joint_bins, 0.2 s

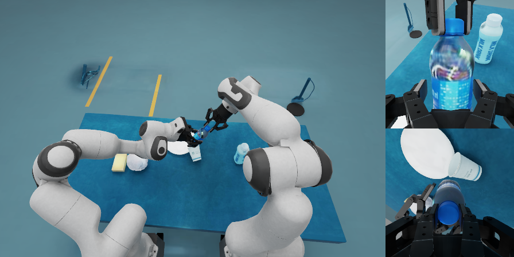R joints -7 11 11 -113 36 108 -20, 534 -89 255, -21 58 -79, -65 -68 -33, 27. L joints 61 52 -76 -143 21 181 8, 517 -33 190, 26 -75 -61, -95 -32 -1, 63. Camera -84 -15 1134, 57 1 -82, 1 -100 -1

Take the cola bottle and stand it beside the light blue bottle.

128 128 128 128 128 128 128 38 128 127 128 128 128 127 127 255
